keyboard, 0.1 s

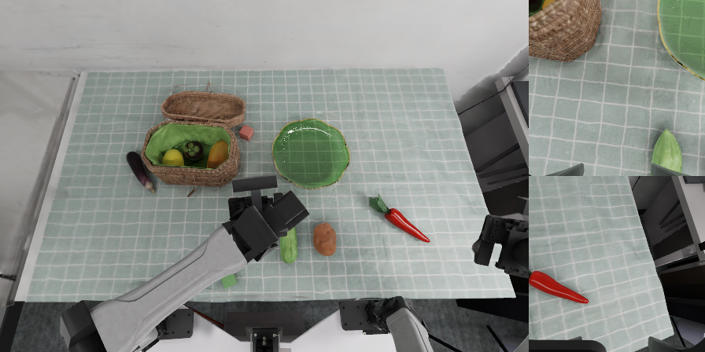R 495 547 17, 33 82 46, 94 -25 -23, 74. L -16 635 83, -7 90 43, 99 2 12, 73. Camera 755, 0 94 33, 100 0 0

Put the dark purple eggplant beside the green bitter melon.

L> a7 r2 w4 q1 x1
